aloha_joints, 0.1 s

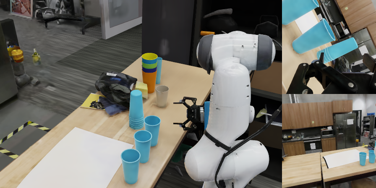R joints -58 13 -30 -145 83 87 -36, 267 -363 148, 98 17 -12, 19 -49 85, 89. Camera 5 686 923, 32 -79 -53, -93 -37 0
[-1.018, 0.225, -0.523, -2.526, 1.452, 1.518, -0.636, 1.00]

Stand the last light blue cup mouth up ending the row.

[-1.037, 0.178, -0.533, -2.535, 1.459, 1.469, -0.846, 1.00]
